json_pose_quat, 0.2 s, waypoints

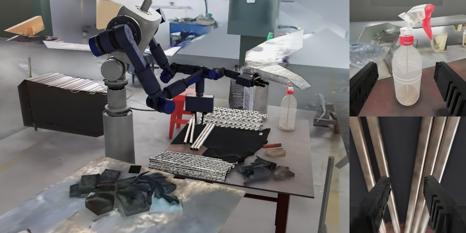R 408 55 80, 0 3 -100, 100 -3 0, 28. L 755 303 237, 89 -44 -13, -45 -89 -1, 49. Base. Camera 619 -1969 850, -16 93 -34, 99 17 0
{"right": {"position": [0.408, 0.055, 0.080], "rotation": [0.011, -0.717, -0.697, -0.010], "gripper": 0.028}, "left": {"position": [0.755, 0.303, 0.237], "rotation": [0.148, 0.730, -0.176, 0.644], "gripper": 0.049}, "base": [0.000, 0.000, 0.000]}

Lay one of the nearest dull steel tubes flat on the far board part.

{"right": {"position": [0.376, 0.066, 0.063], "rotation": [0.004, -0.699, -0.715, -0.003], "gripper": 0.027}, "left": {"position": [0.755, 0.302, 0.237]}, "base": [0.000, 0.000, 0.001]}
